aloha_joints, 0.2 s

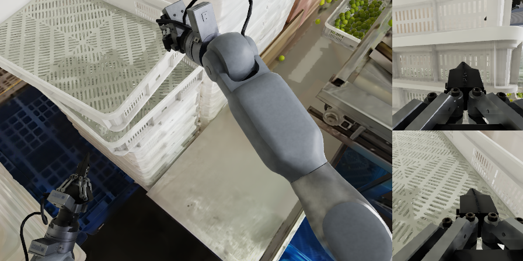R joints 53 92 -69 48 110 -33 -8, 706 284 734, 52 74 -42, 82 -58 0, 0. L joints 115 -69 -62 -140 -36 -20 0, 362 369 573, 93 4 36, 4 -100 0, 0. Camera 181 2 1263, 44 16 -88, 33 -94 0
[2.009, -1.200, -1.084, -2.441, -0.627, -0.350, -0.008, 0.00, 0.922, 1.597, -1.213, 0.833, 1.919, -0.568, -0.143, 0.00]

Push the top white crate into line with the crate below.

[2.009, -1.200, -1.084, -2.441, -0.627, -0.350, -0.008, 0.00, 0.907, 1.587, -1.229, 0.860, 1.912, -0.569, -0.136, 0.00]
